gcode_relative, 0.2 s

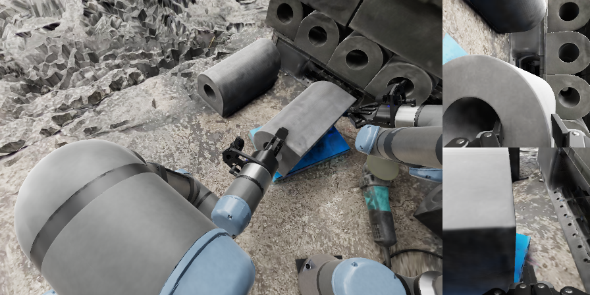R 505 -487 100, 59 42 -69, 58 -82 0, 1. L 384 -209 172, 76 -58 -31, 22 -21 95, 53. Camera 67 11 755, 45 -7 -89, -8 -100 4

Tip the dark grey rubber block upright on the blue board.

T1 G91 G1 X-1.7 Y2.6 Z1.0 A0.0 B0.0 C0.0 S1.5
T2 G91 G1 X-1.8 Y0.6 Z3.2 A-0.3 B-0.1 C-0.3 S11.7
